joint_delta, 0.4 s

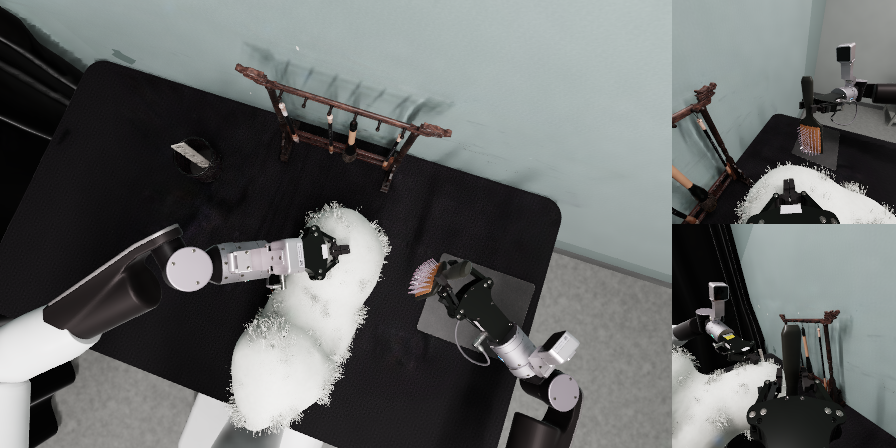R joints 54 45 -55 -49 79 -5 66, 599 -224 306, 46 88 16, 89 -43 -18, 26. L joints -72 33 68 -80 -62 34 -23, 577 -46 280, 40 -78 -48, -89 -46 0, 0. Camera 570 -37 972, 6 2 -100, 35 -94 0

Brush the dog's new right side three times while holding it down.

R503486495476494502473474 L501501505502502506501501
